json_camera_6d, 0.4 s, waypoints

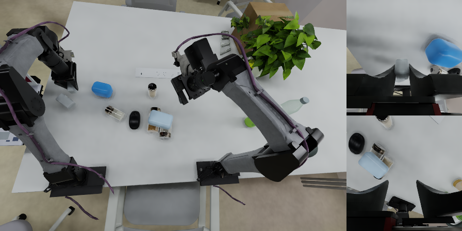R 60 -81 583, -33 0 94, 82 -49 29, 74. L -477 -134 668, -11 32 94, 98 -13 15, 30. Camera 707, 14 -36 -92
{"right": {"position": [0.060, -0.081, 0.583], "rotation": [-0.462, -0.871, -0.165, 0.823, -0.491, 0.286], "gripper": 0.074}, "left": {"position": [-0.477, -0.134, 0.668], "rotation": [-0.168, -0.941, 0.295, 0.980, -0.126, 0.155], "gripper": 0.030}}

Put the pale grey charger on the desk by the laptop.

{"right": {"position": [0.064, -0.077, 0.579], "rotation": [-0.435, -0.885, -0.164, 0.828, -0.465, 0.313], "gripper": 0.075}, "left": {"position": [-0.496, -0.115, 0.693], "rotation": [-0.160, -0.923, 0.350, 0.979, -0.103, 0.175], "gripper": 0.010}}
